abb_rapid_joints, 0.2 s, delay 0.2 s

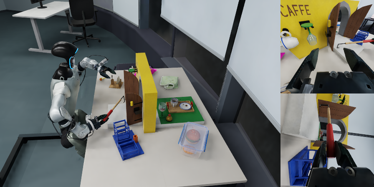R joints -25 -90 82 -18 -32 12 -65, 236 -176 105, 79 61 4, -11 7 99, 18. L joints 3 52 44 -48 -72 59 -16, 264 166 194, 80 -53 -27, -55 -83 0, 64. Camera 367 -1108 909, 6 82 -57, 100 -8 0
T_ROB_R: MoveAbsJ [-24.8,-90.2,81.9,-18.3,-32.4,12.1,-64.6], vmax, fine, tool0;
T_ROB_R: g_MoveTo 17.9;
T_ROB_L: MoveAbsJ [2.8,52.0,44.3,-47.5,-72.2,59.0,-16.1], vmax, fine, tool0;
T_ROB_L: g_MoveTo 64.4;

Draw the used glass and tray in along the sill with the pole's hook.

T_ROB_R: MoveAbsJ [-21.2,-89.5,82.3,-29.6,-41.0,42.9,-59.0], vmax, fine, tool0;
T_ROB_R: g_MoveTo 0.0;
T_ROB_L: g_MoveTo 66.2;
